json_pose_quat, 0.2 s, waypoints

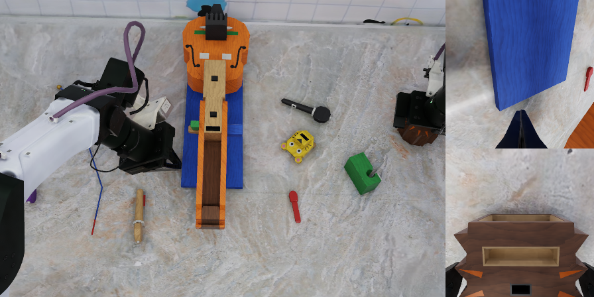R 486 -395 31, 24 -4 -97, -17 -98 0, 91. L 380 77 58, 2 -59 -81, -2 -81 59, 0. Camera 1 8 841, 47 -2 -88, 1 -100 2
{"right": {"position": [0.486, -0.395, 0.031], "rotation": [0.011, 0.989, -0.087, 0.120], "gripper": 0.091}, "left": {"position": [0.380, 0.077, 0.058], "rotation": [0.312, 0.950, -0.008, 0.011], "gripper": 0.000}}

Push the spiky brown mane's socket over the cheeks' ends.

{"right": {"position": [0.492, -0.394, 0.019], "rotation": [0.010, 0.988, -0.087, 0.125], "gripper": 0.092}, "left": {"rotation": [0.311, 0.950, -0.008, 0.007]}}
